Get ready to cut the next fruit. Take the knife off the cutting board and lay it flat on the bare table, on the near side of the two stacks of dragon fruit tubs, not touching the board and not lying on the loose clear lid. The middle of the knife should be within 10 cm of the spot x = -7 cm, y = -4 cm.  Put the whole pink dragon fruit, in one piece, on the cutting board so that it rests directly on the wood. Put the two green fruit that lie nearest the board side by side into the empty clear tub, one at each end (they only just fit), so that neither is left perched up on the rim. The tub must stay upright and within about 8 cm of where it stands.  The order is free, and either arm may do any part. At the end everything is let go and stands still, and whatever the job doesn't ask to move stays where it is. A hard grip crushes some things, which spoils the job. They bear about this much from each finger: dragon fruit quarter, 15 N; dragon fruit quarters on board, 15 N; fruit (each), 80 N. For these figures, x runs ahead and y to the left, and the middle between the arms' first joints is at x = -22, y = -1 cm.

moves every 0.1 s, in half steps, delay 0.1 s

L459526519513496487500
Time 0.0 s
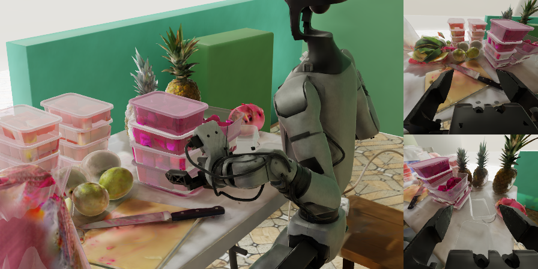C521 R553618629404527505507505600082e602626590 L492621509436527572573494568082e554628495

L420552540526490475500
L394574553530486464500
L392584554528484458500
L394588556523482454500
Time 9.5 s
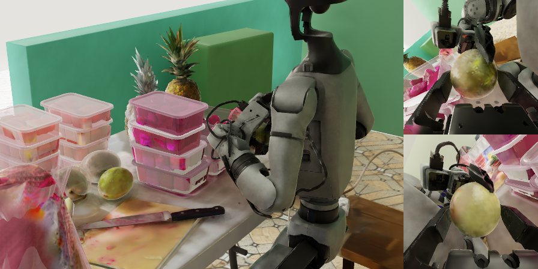C521 R532629573439508421445568549079e599627596 L533631576551531580569541440077e534632503

hold
hold
hold
hold
L500500500499500498514
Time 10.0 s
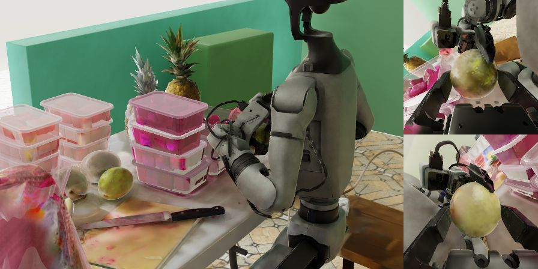C521 R532629573439508421445567550078e599627596 L533631576551531580569541440077e534632503

L500500500499500498507
L503500500499500498505
R502496499 L502504499
R502496499 L502506499
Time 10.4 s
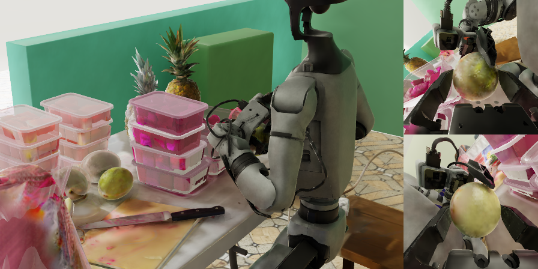C521 R532629573439509422446567550078e599627596 L533630576551530581570541441081e534632503

L502506499
L489500483
L478492466
R510494523 L456484441500494500500
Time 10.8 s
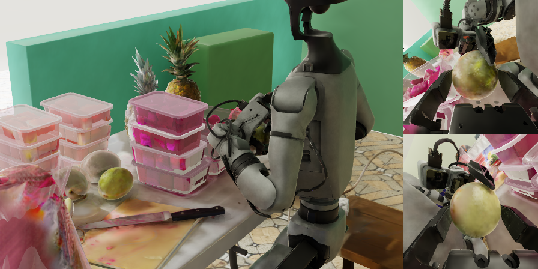C521 R532629572439508421445567550078e599626597 L532630574551531580570540440081e534630500

R523490546503500500490 L442478423500490500500
R538498587518504496490 L411492412497466505500e513456426
R546506614532508495490 L386508409495446509500e527454428
R545512635546512494490 L363518419491436515500
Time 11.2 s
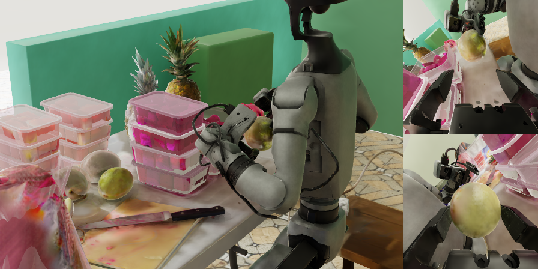C521 R538629583440516422446564554078e603621602 L519631559537535586578538451081e535626492

R540516644556514494490 L350518432490434516500
R519518653565516492490 L341522452481442515500
R502518658571516490490 L334530467473448511500
R466518654575518495490 L335530490469454509500
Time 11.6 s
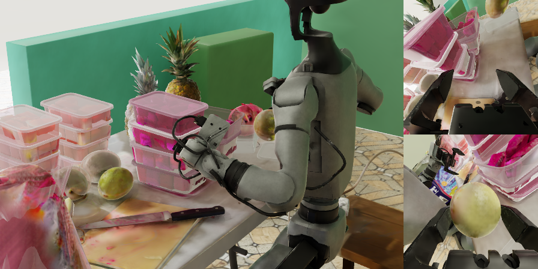C521 R543632606438544435452544576078e605613610 L493633552503544590587543476081e532622490

R440518647575518502490 L339536502465456504500
R412520630574518503490e440486550 L349538512459456509500
R400524619571518503490e431490544 L359540514456454515500
R395524606565518502490 L388536509460460516500
